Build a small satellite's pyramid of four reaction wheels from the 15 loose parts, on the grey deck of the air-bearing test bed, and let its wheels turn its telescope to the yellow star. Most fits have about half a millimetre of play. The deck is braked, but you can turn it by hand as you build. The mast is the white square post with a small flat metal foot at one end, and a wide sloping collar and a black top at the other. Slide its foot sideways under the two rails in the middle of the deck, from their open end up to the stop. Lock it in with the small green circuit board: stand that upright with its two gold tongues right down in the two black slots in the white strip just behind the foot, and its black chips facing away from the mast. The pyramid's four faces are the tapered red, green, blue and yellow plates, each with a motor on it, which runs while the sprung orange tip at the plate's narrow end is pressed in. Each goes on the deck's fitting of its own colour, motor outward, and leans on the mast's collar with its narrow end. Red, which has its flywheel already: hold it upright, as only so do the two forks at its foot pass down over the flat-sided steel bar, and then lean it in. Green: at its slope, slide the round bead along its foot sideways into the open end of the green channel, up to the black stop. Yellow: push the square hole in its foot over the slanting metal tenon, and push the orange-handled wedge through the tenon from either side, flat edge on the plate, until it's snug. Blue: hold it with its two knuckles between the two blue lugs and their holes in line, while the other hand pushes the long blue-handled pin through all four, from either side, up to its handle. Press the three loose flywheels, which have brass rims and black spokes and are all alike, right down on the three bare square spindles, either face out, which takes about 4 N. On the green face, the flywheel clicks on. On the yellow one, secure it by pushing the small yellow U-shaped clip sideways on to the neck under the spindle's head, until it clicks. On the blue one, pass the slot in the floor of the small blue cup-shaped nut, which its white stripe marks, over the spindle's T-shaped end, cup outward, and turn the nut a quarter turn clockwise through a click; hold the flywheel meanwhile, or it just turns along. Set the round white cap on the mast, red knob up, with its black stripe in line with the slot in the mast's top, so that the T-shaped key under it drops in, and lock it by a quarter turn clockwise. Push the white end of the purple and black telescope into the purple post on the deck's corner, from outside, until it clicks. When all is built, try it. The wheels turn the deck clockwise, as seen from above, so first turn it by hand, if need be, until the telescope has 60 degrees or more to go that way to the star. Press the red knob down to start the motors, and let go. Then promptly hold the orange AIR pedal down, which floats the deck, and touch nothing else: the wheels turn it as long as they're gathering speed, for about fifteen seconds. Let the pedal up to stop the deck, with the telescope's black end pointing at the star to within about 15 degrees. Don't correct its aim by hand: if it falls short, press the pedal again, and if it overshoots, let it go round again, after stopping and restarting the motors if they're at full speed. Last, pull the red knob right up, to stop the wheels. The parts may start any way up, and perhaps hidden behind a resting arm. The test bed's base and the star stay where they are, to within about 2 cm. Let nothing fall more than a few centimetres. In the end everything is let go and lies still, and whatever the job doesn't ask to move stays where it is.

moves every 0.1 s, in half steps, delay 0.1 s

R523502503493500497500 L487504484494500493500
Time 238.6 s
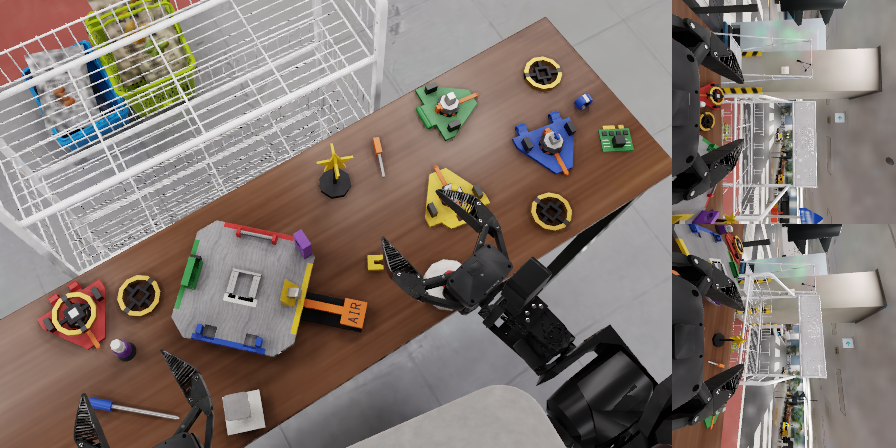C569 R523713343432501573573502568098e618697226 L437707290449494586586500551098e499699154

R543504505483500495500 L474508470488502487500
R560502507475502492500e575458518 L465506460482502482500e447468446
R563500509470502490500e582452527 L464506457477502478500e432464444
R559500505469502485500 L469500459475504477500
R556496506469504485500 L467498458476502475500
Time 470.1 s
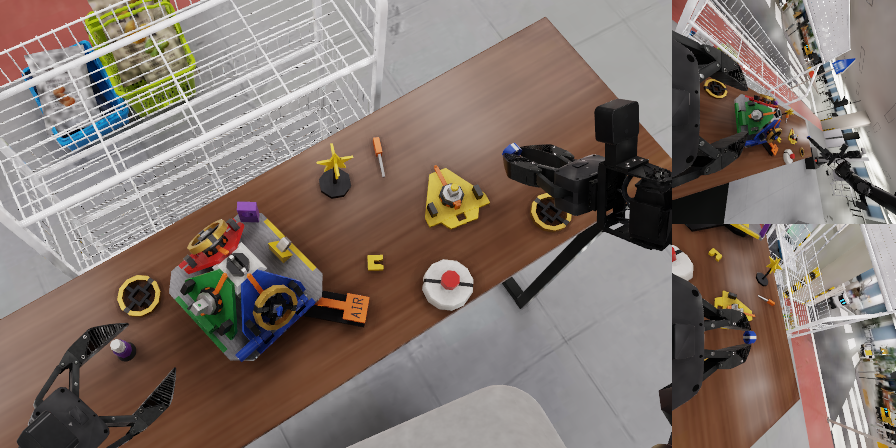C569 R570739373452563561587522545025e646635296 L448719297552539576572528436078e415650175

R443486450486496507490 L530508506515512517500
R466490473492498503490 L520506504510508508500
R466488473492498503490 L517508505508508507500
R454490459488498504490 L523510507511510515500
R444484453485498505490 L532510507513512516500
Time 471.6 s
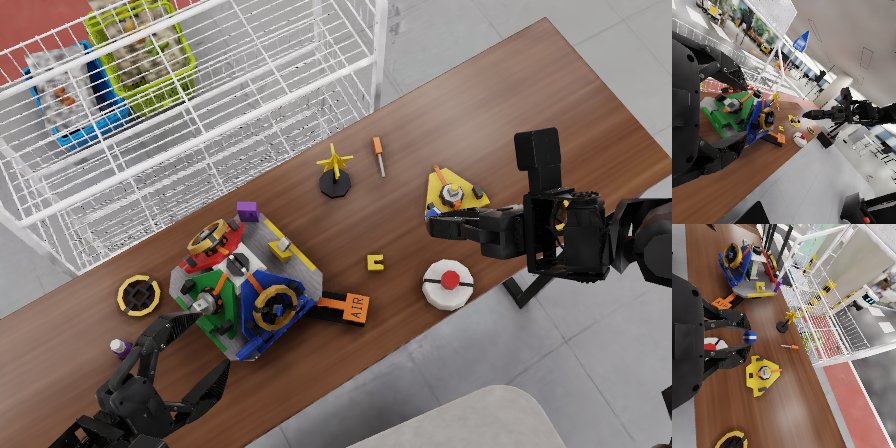C569 R538734343444574538582543537025e644639299 L467725301559536572536568436078e414655186

R453490461488498504490 L536510513513510512500
R439486449485496505490 L544514514514512514500
R462490471492498503490 L527508507510506508500
R458490470492498503490 L525504508507504505500
R451492461488500502490 L527510513505504504500
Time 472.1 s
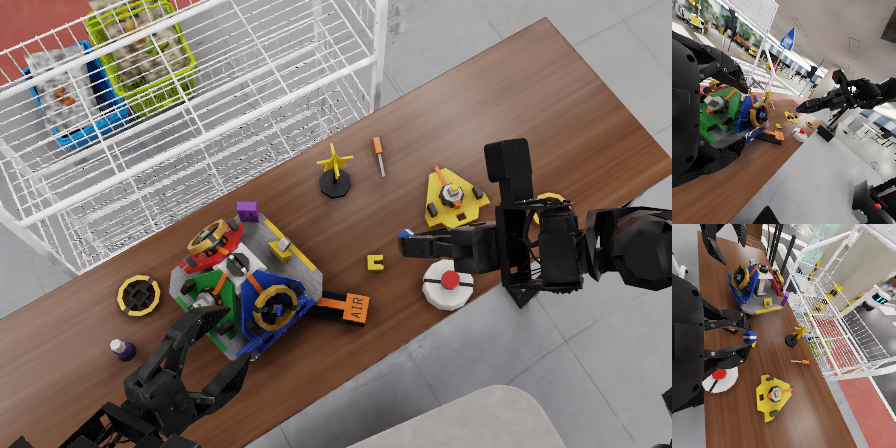C569 R528732334443576530581548533025e641644302 L474727304560536571525577441078e414657191

R439486449485498505490 L536510517507506505500
R461490469492498503490 L522508509505504504500
R459490473492498503490 L507502503
R451490462490500503490
R439488453488498504490
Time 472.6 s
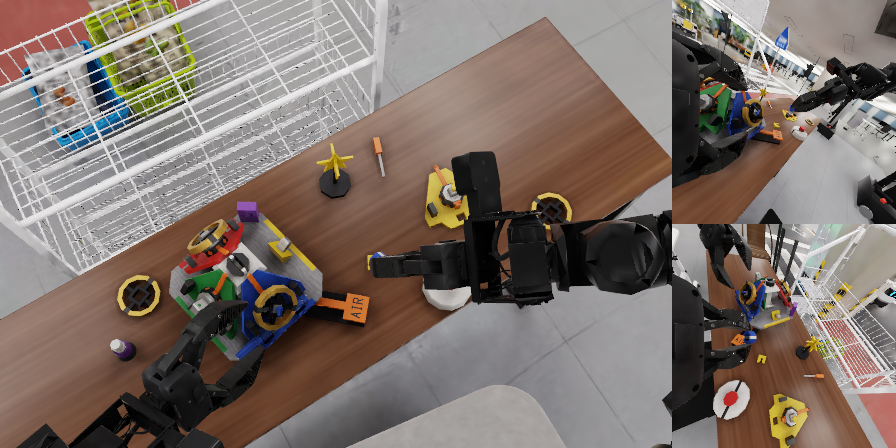C569 R517730324442578522581552529025e636652306 L479729306561535571521579443078e414659194

R461492469492498503490
R461490473495500502490
R451492462491500501490
R437490448488498504490
R462494471493498501490
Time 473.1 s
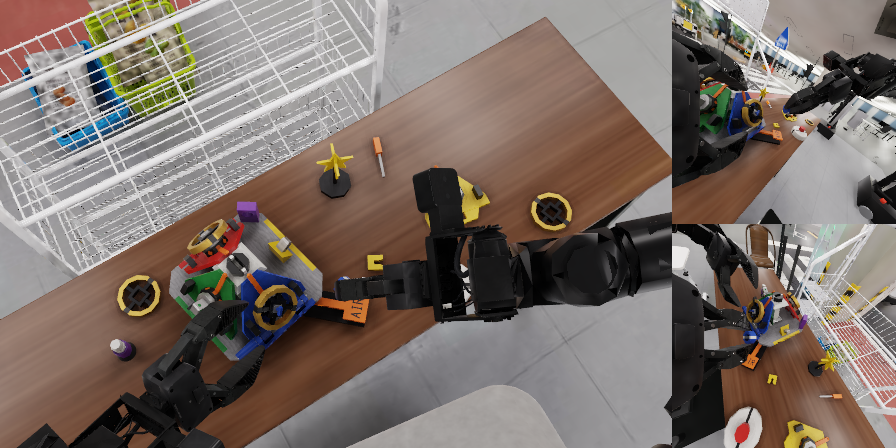C569 R505728314441579515580555525025e628662310 L479729306561535571521579443078e414659194

R463498474496498500490
R459498474496500500490
R455496468493500501490
R465498479495500502490
R475500483
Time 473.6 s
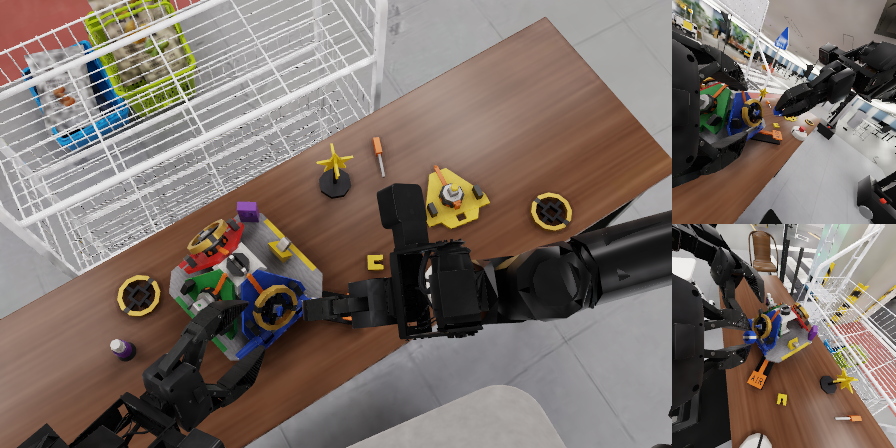C569 R495727307440579511579557522025e619671312 L479729306561535571521579443078e414659194

R480504490498500499490
R481504494
R482502497
R484504496497500501490
R484504496
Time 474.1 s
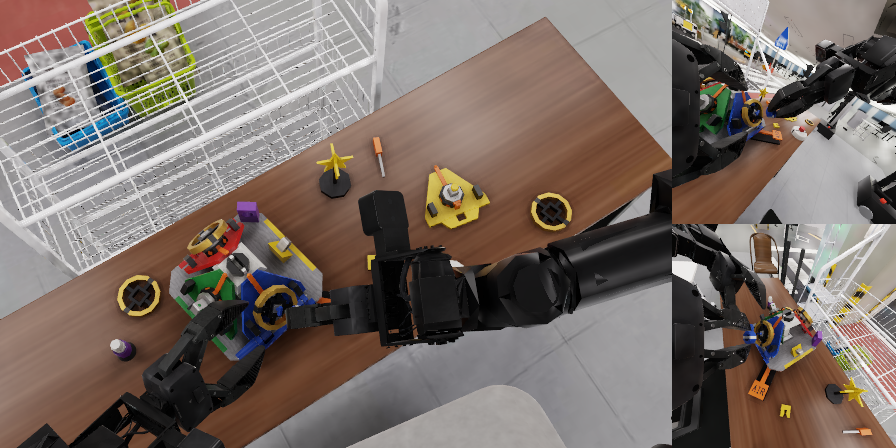C569 R490728305440579510579557521025e614674313 L479729306561535571521579443078e414659194

R484504496
R484502496
R490502498
R496502500
hold
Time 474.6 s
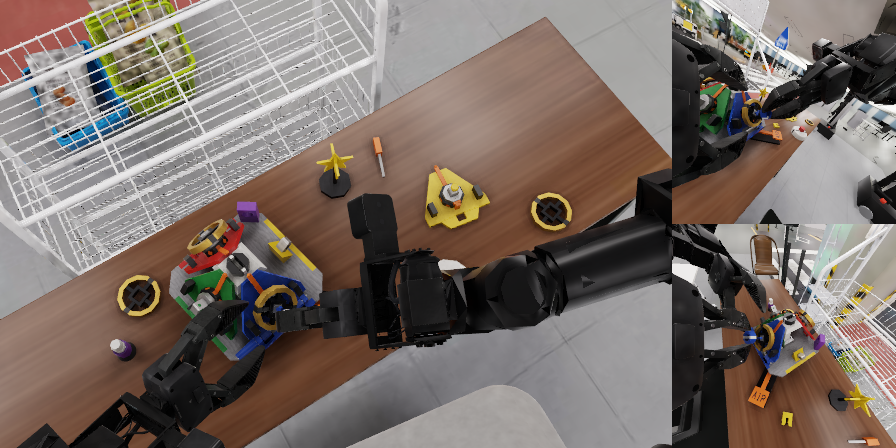C569 R487728304440579509579558521025e611676313 L479729306561535571521579443078e414659195

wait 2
L511508511
L518514518501502498500
L521516517
L513514516
L510510513
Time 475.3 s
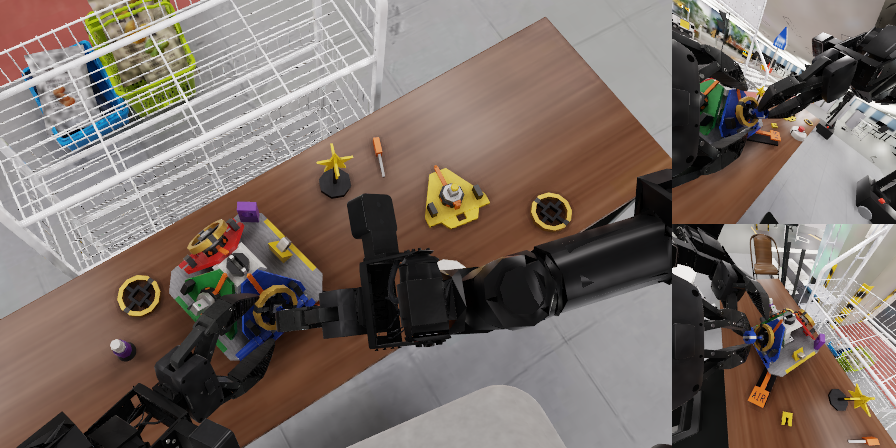C569 R487729304440579509579558521025e611676313 L483731309562534570521579443078e415662199

L506506511
L506506511
L506506511
L506506511
L505506509
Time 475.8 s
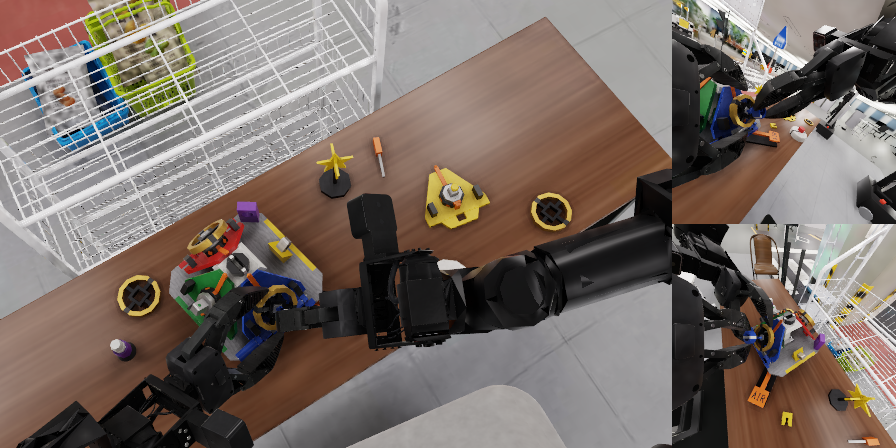C569 R487729304440579509579558521025e611676313 L485733312562534570521579443078e415663202

L502502505498500499476
L499502502498500499476
L497500501500500500480
L498502499500500500491
L500500500500500500491
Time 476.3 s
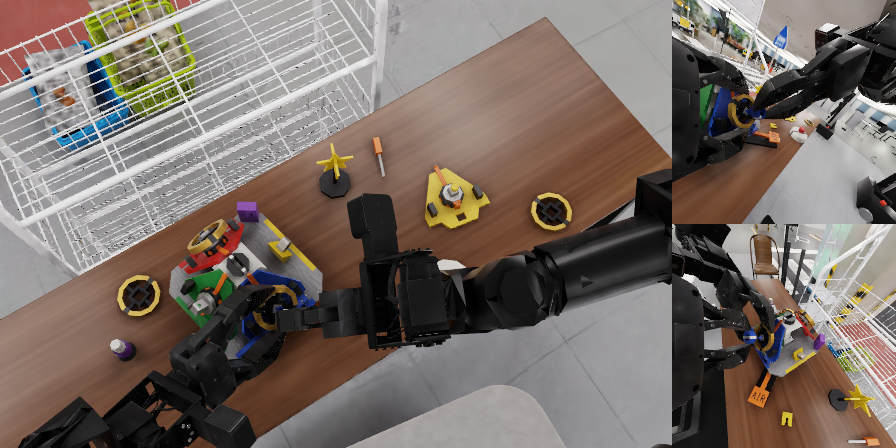C569 R487729304440579509579558521025e611676313 L486733313562534570521579443064e416664203

L500500500500500500491
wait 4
R501500503
R500500504501504503490
R500500504
R503502499500502500490
R498504504
R496508505
R497508503
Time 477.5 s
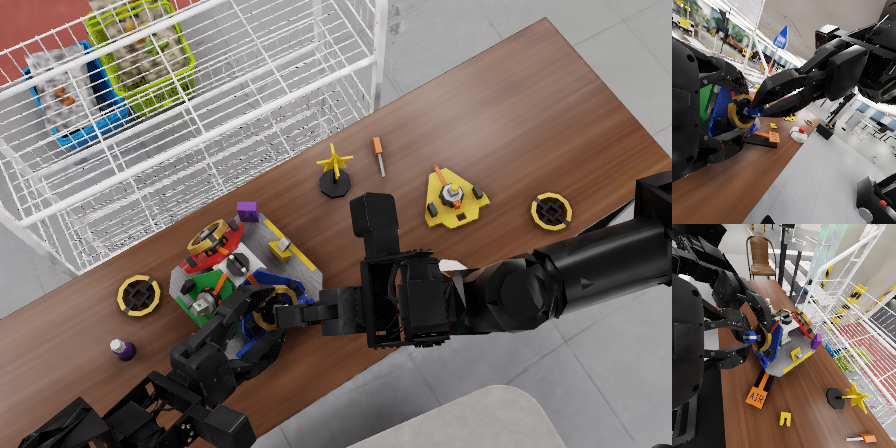C569 R486729306439578511579558520025e611677313 L486733313562534570521579443064e416664203

hold
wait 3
R498502499
R497504501
R497506503
R496506505
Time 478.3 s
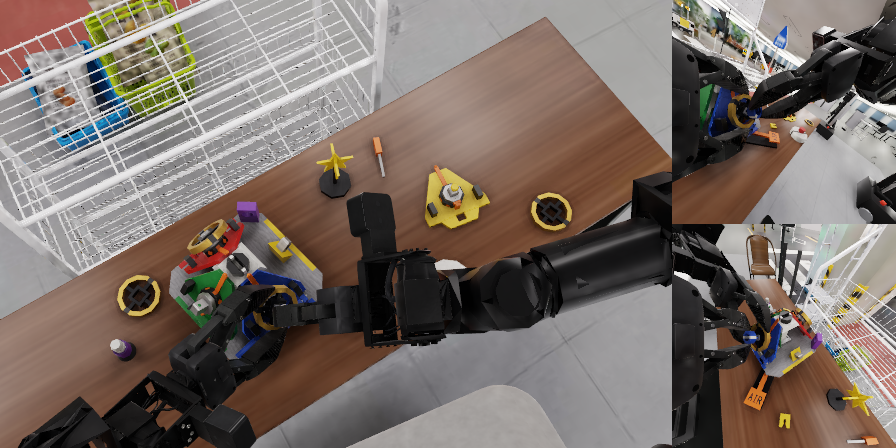C569 R486730306439578511579558520025e610677313 L486733313562534570521579443064e416664203

R496504505
R496502505
hold
hold
hold
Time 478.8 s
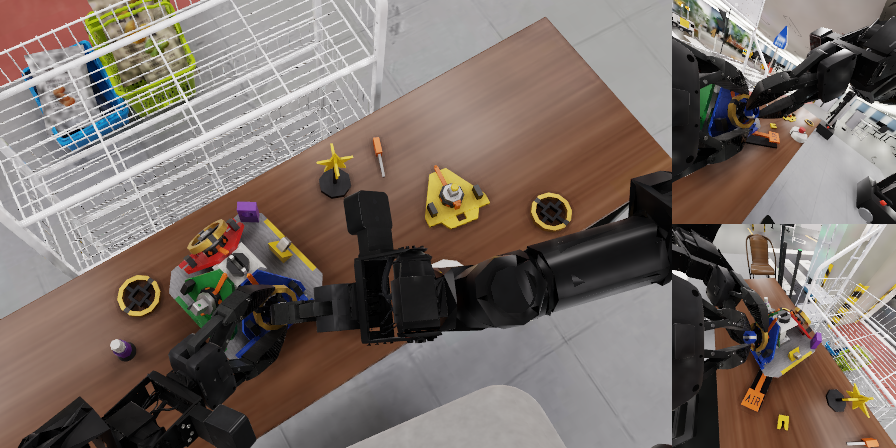C569 R485731307439579511579558520025e609677313 L486733313562534570521579443064e416664203

hold
R497502501499500502490
R497504503
R496504505
R496504505
R497502503
hold
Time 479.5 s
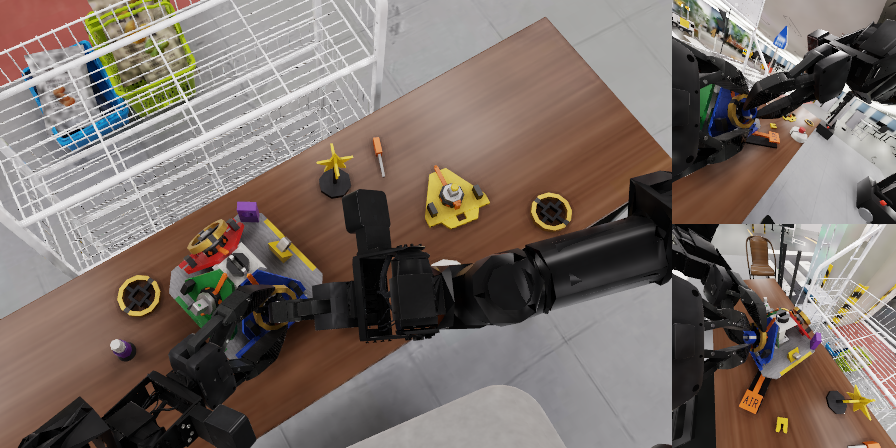C569 R484732308439578511578559519025e609678313 L486733313562534570521579443064e416664203

hold
hold
R500500500495506507490
R500500500490512513490
R500500500485516515490
R500500500482516518490
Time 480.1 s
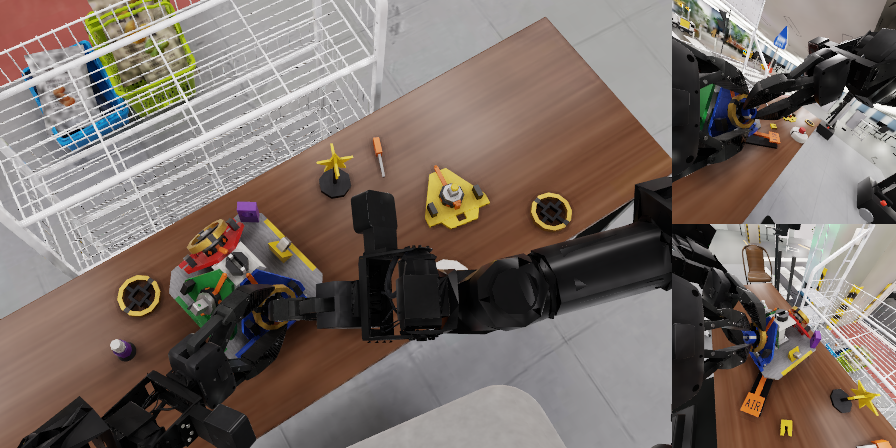C569 R484732308435575511576564512025e611678311 L486733313562534570521579443064e416664203

R502500501483518521490
R502500501483518519490
R502500501482518518490
R502498501481520520490
R502498501480520522490
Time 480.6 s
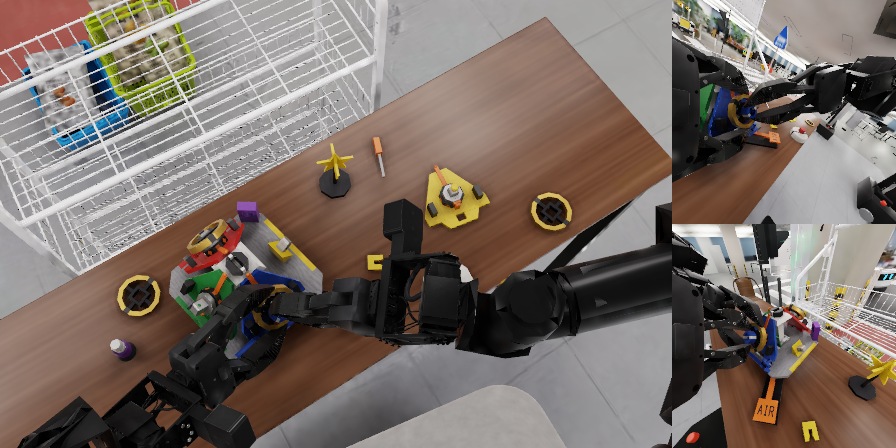C569 R483732307424564510563577489025e618680306 L486733313562534570521579443064e416664203

R502498501480522522490
R502498501478522521490
R500498500478522523490
R501498503479522524490
R501498503479522524490
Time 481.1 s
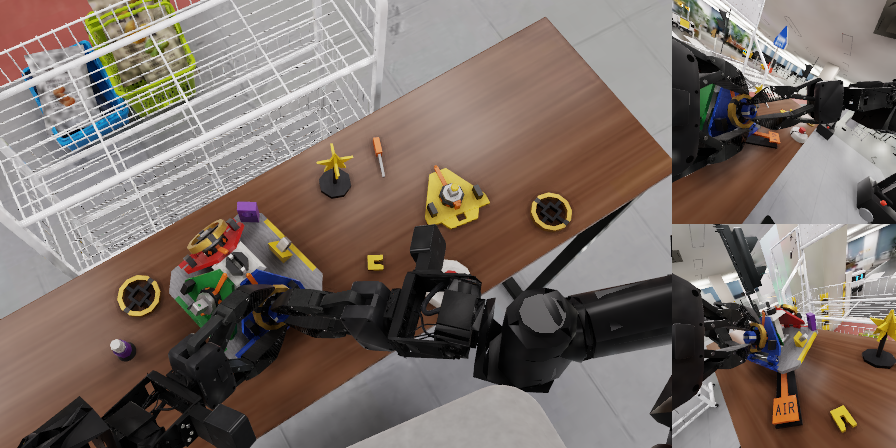C569 R483731307414550515542583463025e623684299 L486733313562534570521579443064e416664203

R499498502478522523490
R499498502478522523490
R501498503480522522490
R501498503480520522490
R501498503480520522490
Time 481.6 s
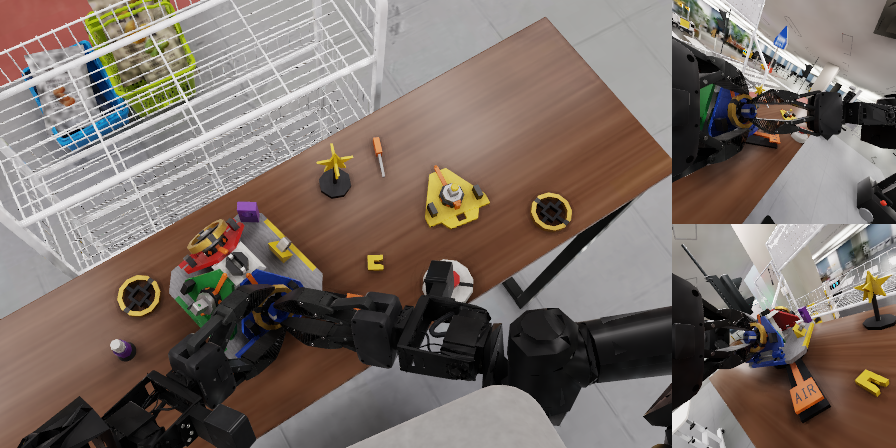C569 R483731308409535524515579441025e625688291 L486733313562534570521579443064e416664203

R501498503481520520490
R501498503481520520490
R499498502483518521490
R499498502483518519490
R501498503482518518490e496528440
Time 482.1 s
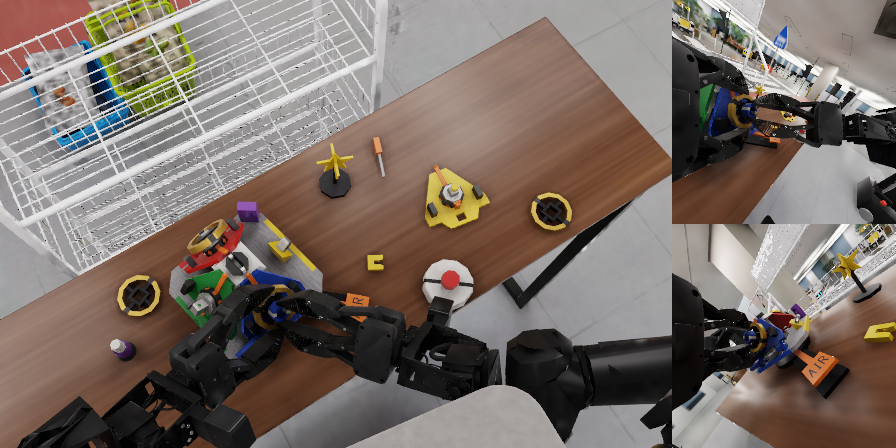C569 R483731308409523535489568427025e625693282 L486733313562534570521579443064e416664203

R501498503484516517490e495528438
R501498503487514516490
R499498502493508508490
hold
hold
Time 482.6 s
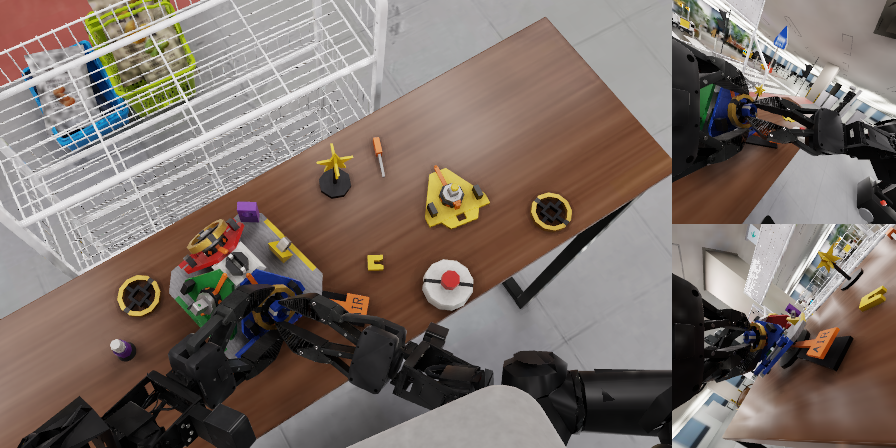C569 R483731308411517542474558422025e625697273 L486733313562534570521579443064e416664203

hold
hold
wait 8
R499496502500500500514
R499496502500500500513
R499496502499500502511
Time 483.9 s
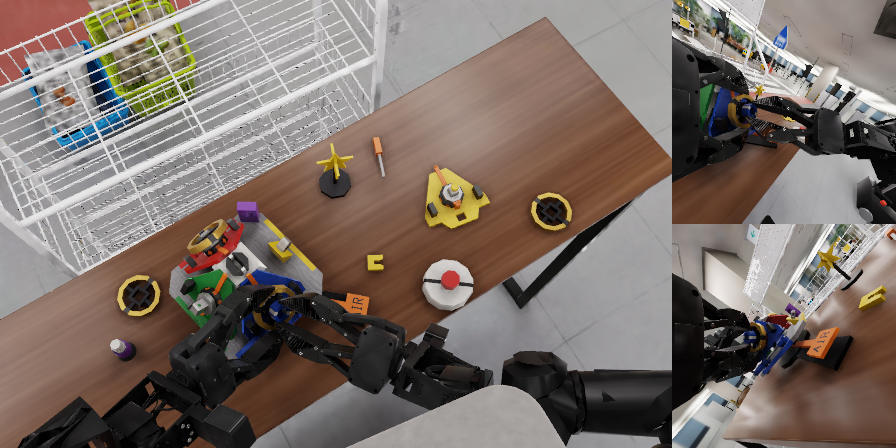C569 R483731308411517542474557422029e624697273 L486733313562534570521579443064e416664203

R500500500500500500505
hold
hold
hold
hold
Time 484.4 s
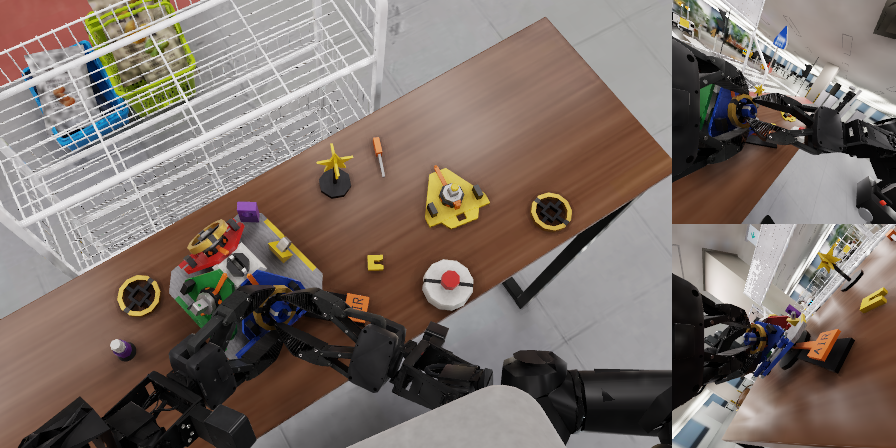C569 R483730308411517543474558423037e625697273 L486733313562534570521579443064e416664203

R511500494
R521500487
R539496488
R550486488503500499500e544470477
R553484509513498488500e546464489
R553486524521496476500
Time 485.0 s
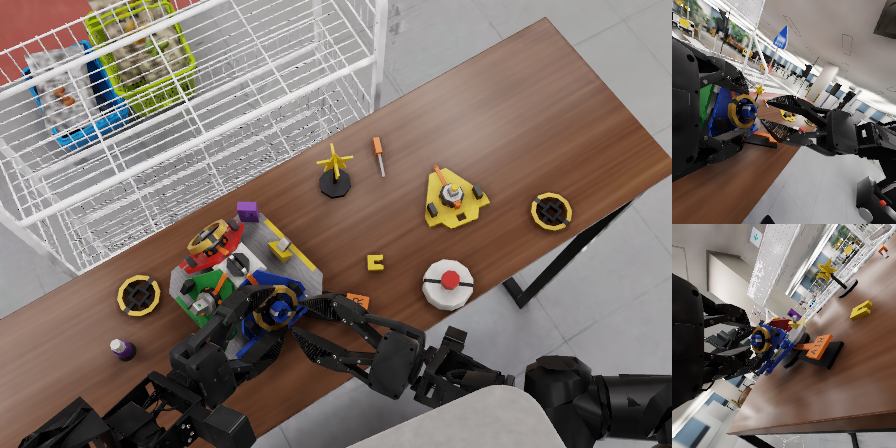C569 R491728306411517542475560424037e631692272 L486733313562534570521579443064e416664203

R545480538526494474500 L500500500500500500515
R535480536528494475500 L500500500500500500515
R528484537528492475500 L490496492500500500513
R524484536527492476500 L483492482500500500506
R523486538528492475500 L470480468
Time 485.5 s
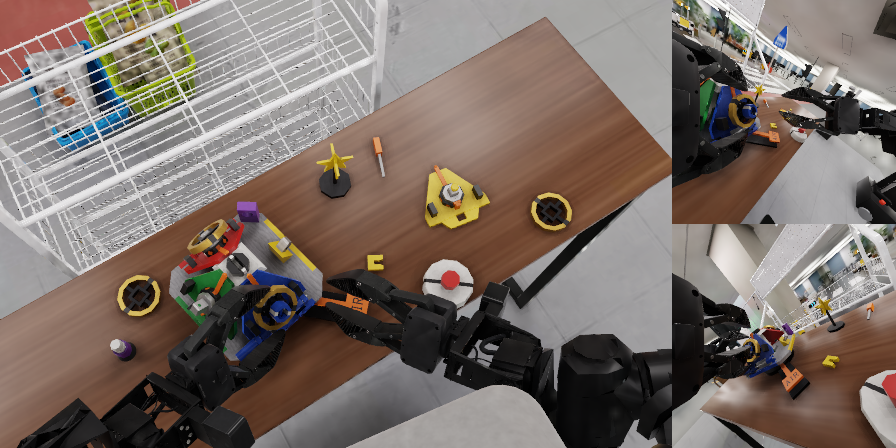C569 R500725314414528542495579439037e638682279 L485733312562534570521579442078e415663201

R522488535526490474500 L465468460
R518488529524490478500 L459456462498498499460
R515492526521492481500 L461450464494498498460
R513494521518492483500 L465448470494498498460
R515492526521490481500 L469442485484490496460
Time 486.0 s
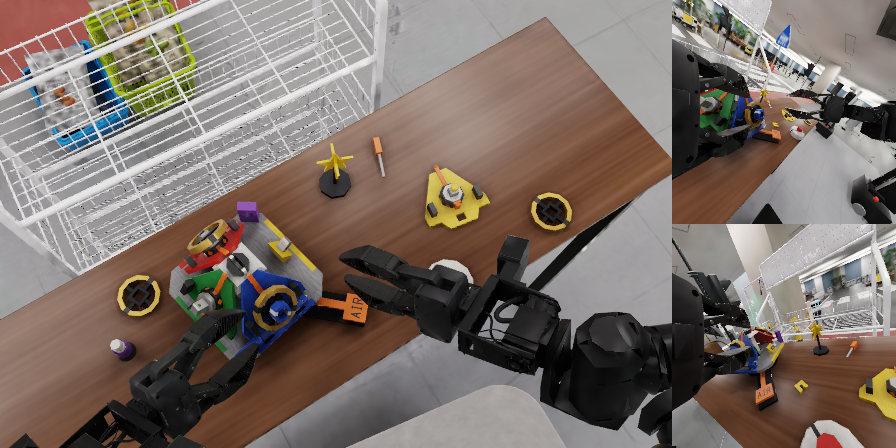C569 R505723322417536542517589457037e640674287 L476725302562537569522577440048e413656190

R518492531523488475500 L474436496473484493460
R519490534525488476500 L486438514473482493469
R519490534525486476500 L494446530473482493485
R518494531524484473500 L500460537473482493500
R518492535526486474500 L498466542474480494500
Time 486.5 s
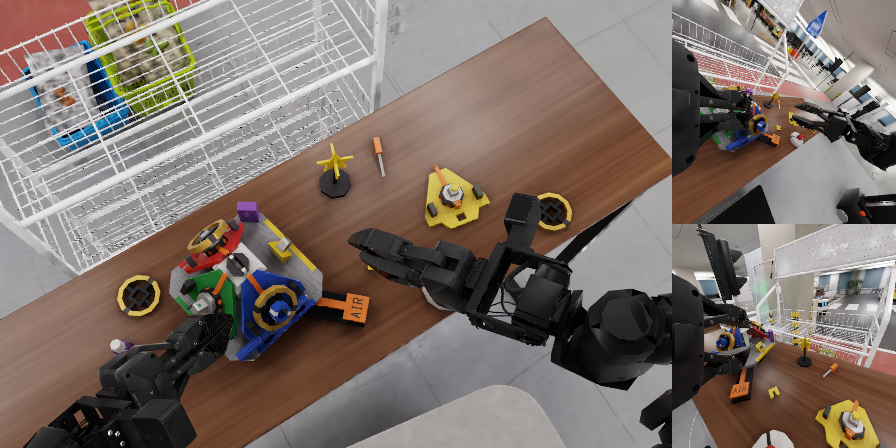C569 R510721329421545541540589479037e641665294 L470713304554551567538557427000e413649184

R519490538525486476500 L498476542473478493500
R520492536523484475500 L495480543473478493500
R520490541525482476500 L495484543474478494500
R518488540525482476500 L493486545476476496500
R519490543523482475500 L487488547477472497500
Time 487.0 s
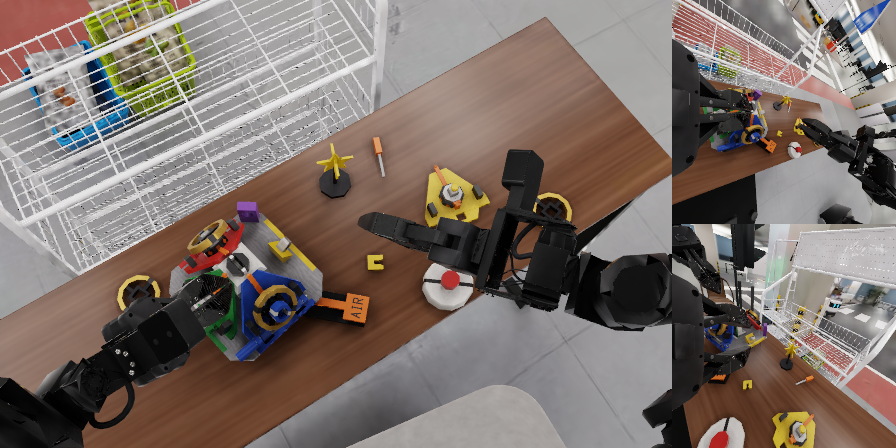C569 R514720336426554539561579505037e642654299 L470710314545565561557533424000e411645197

R519488543523482475500 L487488547477472497500
R522486546523482475500 L487492547477472497500
R523486544523480475500 L485492548477470497500
R523486548523480475500 L485496548477470497500
R524486551522480477500 L484496550479468498500
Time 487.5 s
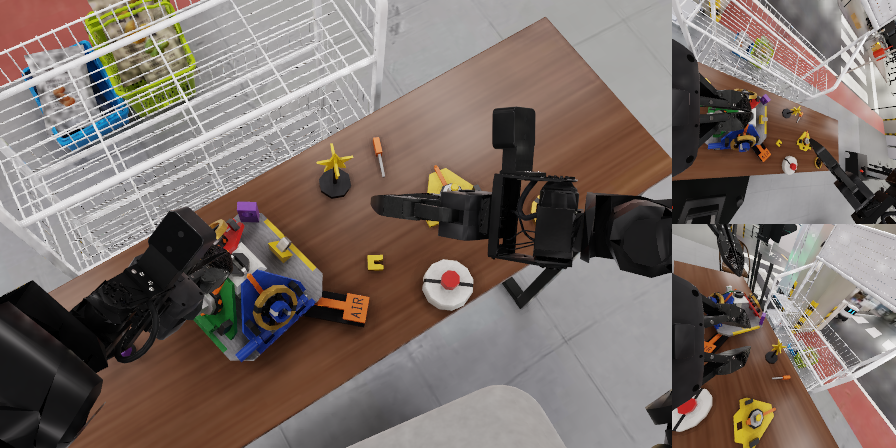C569 R519718345432563537573560532037e642646302 L468710323532578554576513436000e414642216

R525484556522480479500 L485498548481466499500
R528484559520480478500 L485500548481466499500
R525482556517484481500 L485506548481466499500
R522482552514486486500 L482512549483466499500
R510490532509492495500 L483522543482464501500e544512566
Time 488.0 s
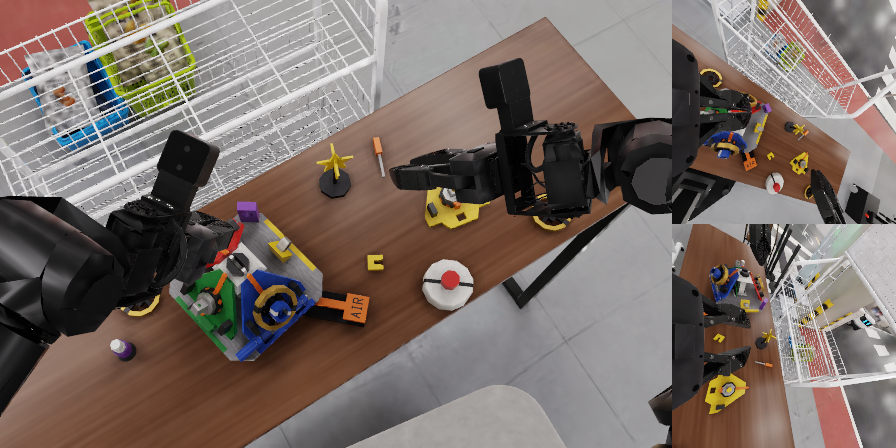C569 R526715356438570536575538554037e641643303 L466712334519587546591501459000e422641236

R504494517 L484530539482462501500e548516563
L490544535483464499500
L485552531484464502500
L489562528488468502500
L491562527491478501500
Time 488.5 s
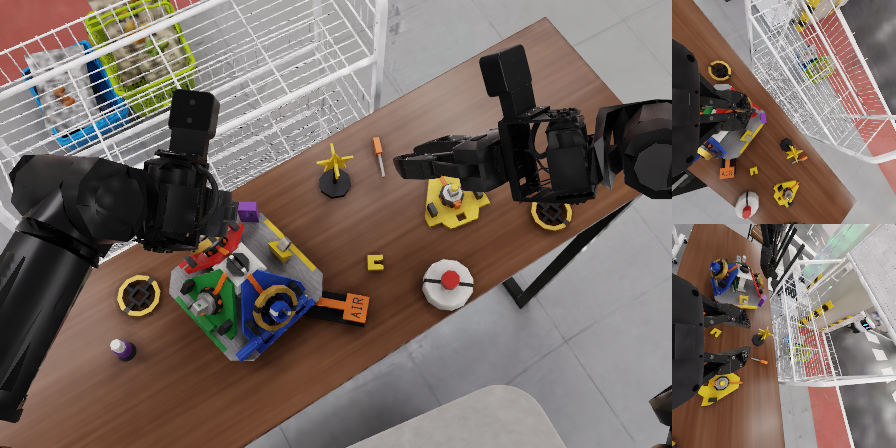C569 R526714359438570536574536556037e641643303 L465722343506593536599498489000e434644251

L491552518493484501500
L493540517497492501500
L493534512
L496530509
L496522509
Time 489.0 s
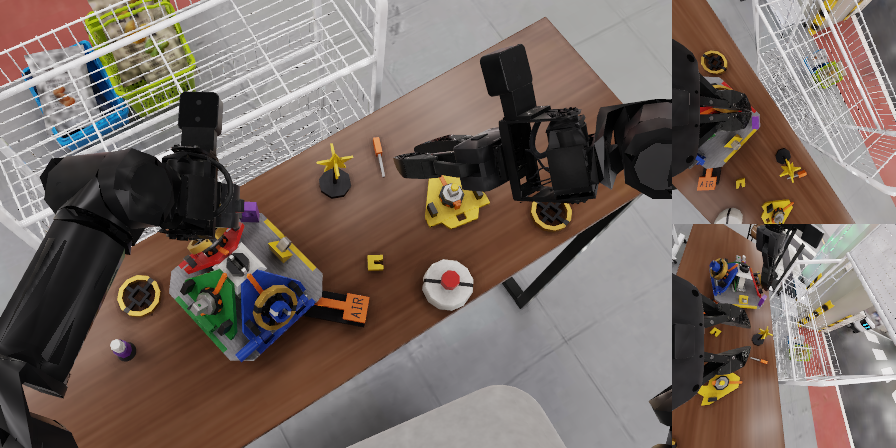C569 R527714359438570536574536556037e641643303 L464733347502594533600499497000e441649256

L497518507
L497514507
L498516506
L498516506
L498516506
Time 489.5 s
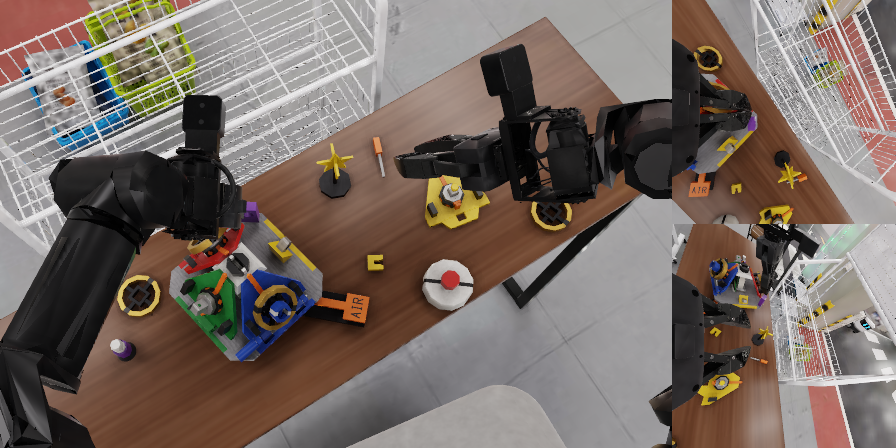C569 R527714360438570536574536556037e641643303 L464738348502594533600499497000e444650258

L498512506
L501508503
L502504501
hold
hold
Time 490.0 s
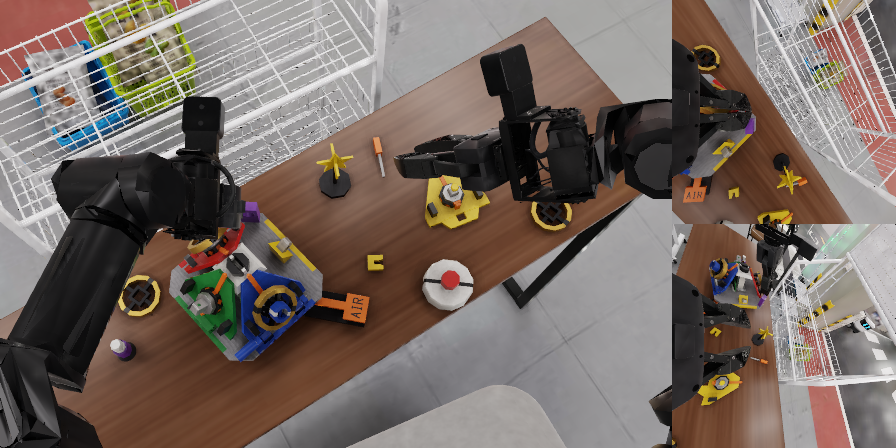C569 R527714360438570536574536556037e641643303 L463739349502594533600499498000e445651258

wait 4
L508500501
L514500502500502500500
L521500502500512500500
L523500501500522500500
L530496501500530500500
L532496500500534500500
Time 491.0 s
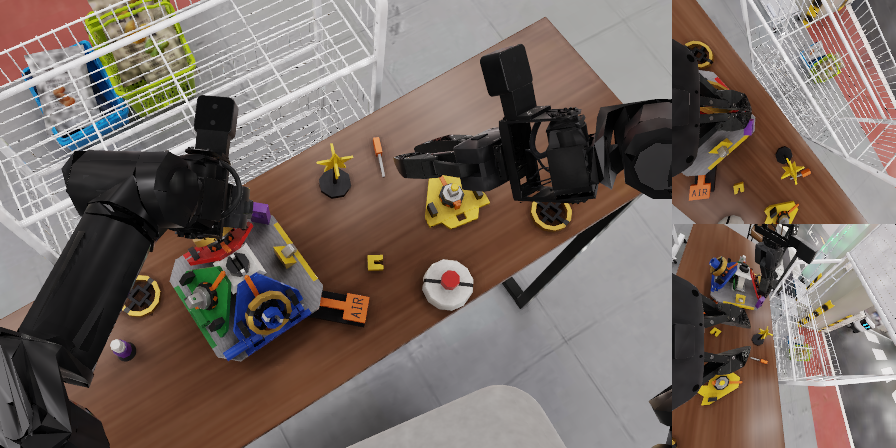C569 R527714360438570536574536556037e641643303 L467740350506594533599499487000e446650260

L536496497500536500500
L536496496502538501500
L537496494502538501500
L538498492500538500500
L535498488500536500500
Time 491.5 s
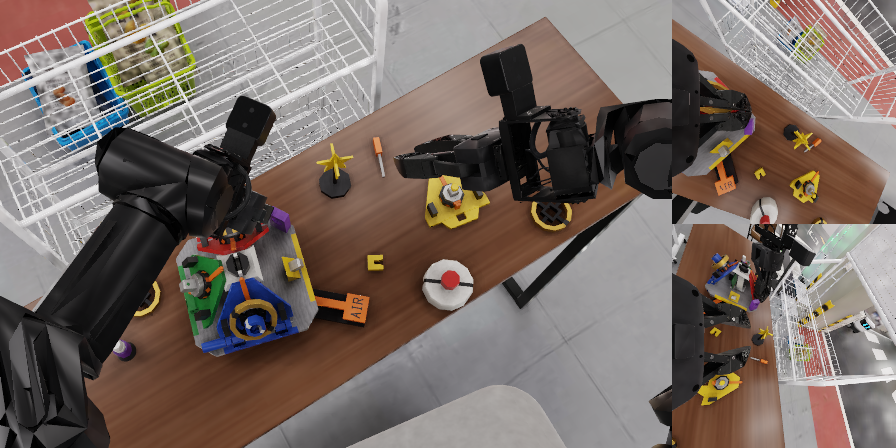C569 R527714360438570536574536556037e641643303 L476740349517594530589498455000e448645261

L533498488500536500500
L533498483500538500500
L530498484501536503500e494500498
L520498489500522500500e493506495
L518498488499516497500
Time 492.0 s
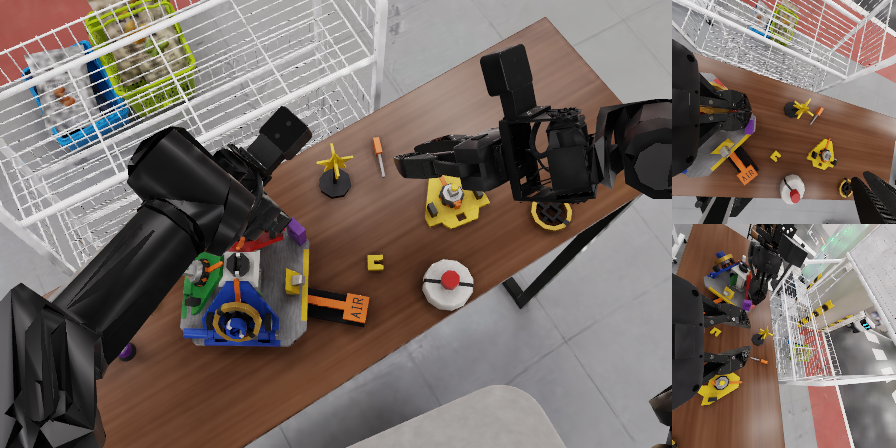C569 R527714360438570536574536556037e641643303 L484740346524594524571499430000e448643261

L515498489500518500500
L516498487500518500500
L513498490500516500500
L513498490500516500500
L513498490500516500500e492508494
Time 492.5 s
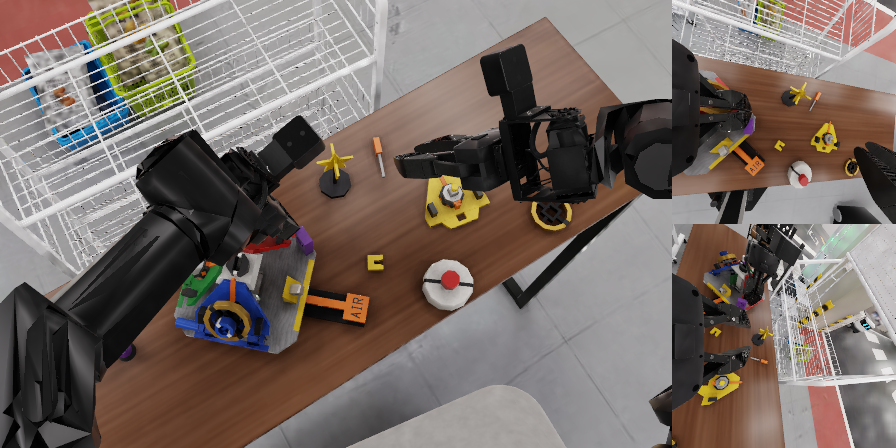C569 R527714360438570536574536556037e641643303 L487739344528594519560499420000e447642261

L511498489501514498500e492510494
L509500493501506498500
L503500497
hold
hold
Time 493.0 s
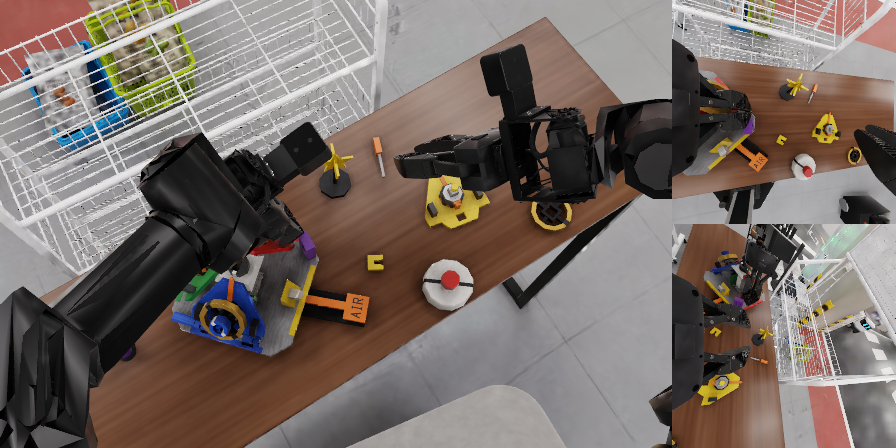C569 R527714360438570536574536556037e641643303 L489739343529594518554499416000e446643260

hold
R518494494499502497500 L494486500
R533486488498502495500 L488474502
R546514489493502484540 L480452501
R549544492489504478540 L475434498
R531536498491504485540 L480444501
R519530501492502488534 L482446497502498501538e478482485
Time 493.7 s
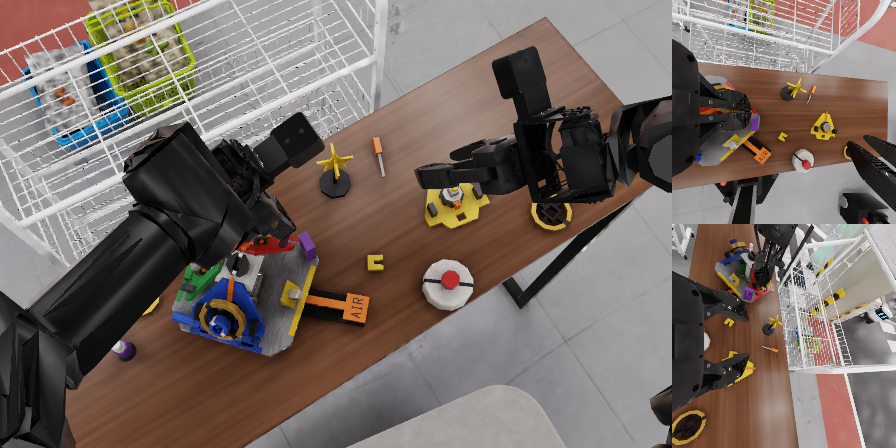C569 R536718358448578534580531552069e642638302 L487730341529594517553498416000e443638259

R520534504492504484523 L479438489500494500538e475480481
R517536505490506483514 L476424495503492499532
R507518503495502491506 L486450498502496501514
R507520505494502489500 L474458489501488503500
R518536503491504481500 L462456471498476504500
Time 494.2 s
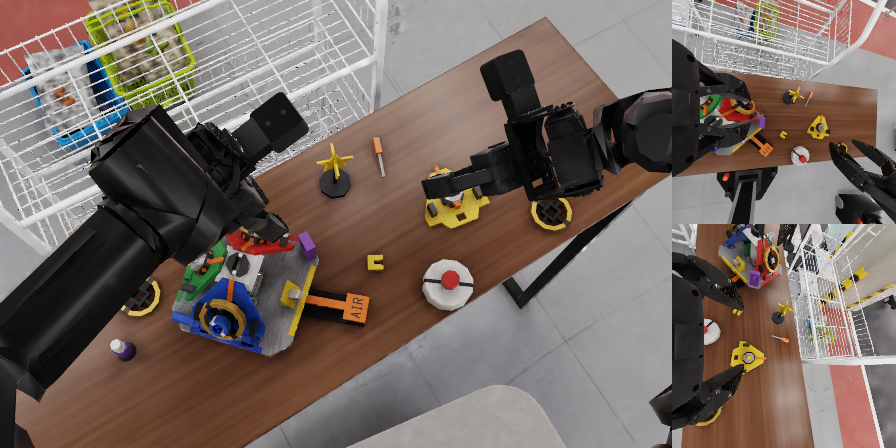C569 R542727358460587529585523548098e639648305 L482718338528594518557498418037e438632254

R509536504490506483500 L459448479502476505500
R515540506491506481500 L458464472502474505500
R517548505488506478500 L449482460502468505500
R512538503492504484500 L460490471501476503500
R511542505492504484500 L466492471502478501500
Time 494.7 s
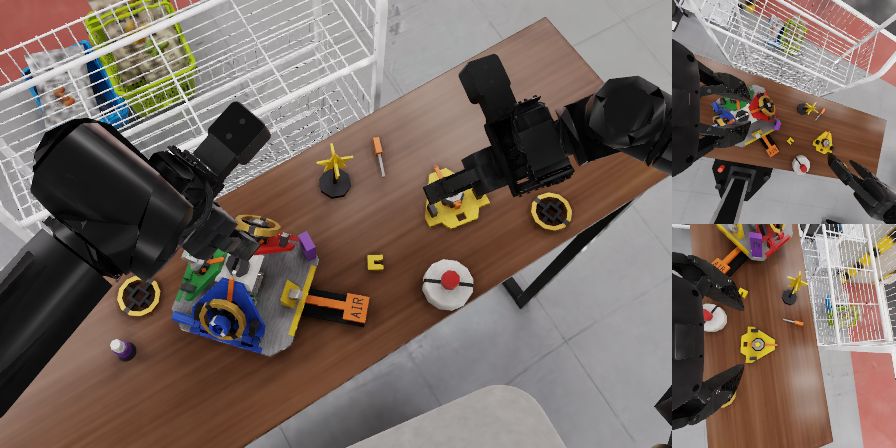C569 R548738358479595522590510542098e630661309 L472711329519595523575500434038e431631247

R521556507489506478500 L456492465503470503500
R510544502493504486500 L461496473501476503500
R505534504497502492500 L467496476502476501500e477486467
R506540507497500492500 L454496466504466502500e468476452
R502530501 L430496460504460506500
